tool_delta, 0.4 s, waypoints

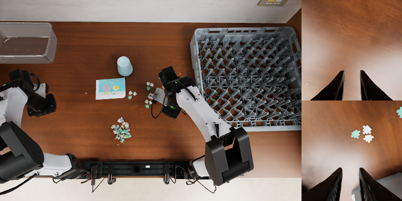R 100 797 212, 1 100 -2, 49 2 87, 25. L -423 814 213, -1 100 -1, 94 1 35, 24. Camera 885, 1 95 30, 100 -1 0

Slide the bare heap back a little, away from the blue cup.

R498506491497502499499 L501500500500500500499
